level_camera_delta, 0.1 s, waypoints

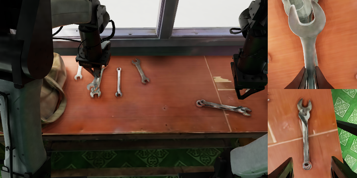R 316 427 329, 19 98 -5, -20 -1 -98, 48. L -125 511 455, -1 100 -3, 98 1 -19, 11. Camera 554, 1 80 60, 100 -2 0

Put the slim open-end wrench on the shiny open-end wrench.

R500500500500499500501 L496503505502487499489
